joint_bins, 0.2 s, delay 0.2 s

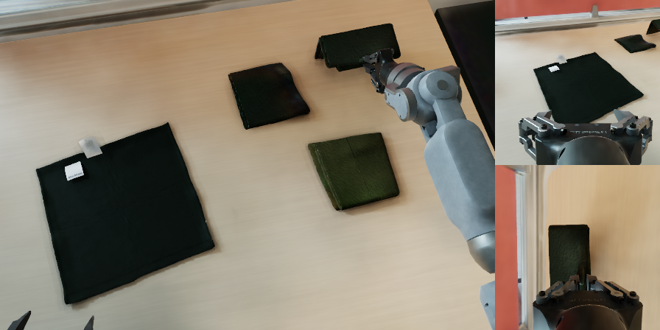R joints -36 70 16 67 114 -1 43, 746 -318 75, 76 4 -64, -64 -3 -76, 12. L joints 129 -71 -73 -136 -28 32 30, 295 343 166, 77 -21 -60, -26 -97 1, 102. Camera 109 75 1003, 42 -8 -90, -19 -98 0

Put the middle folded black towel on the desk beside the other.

118 127 133 138 127 127 138 0 128 128 128 128 128 128 128 255
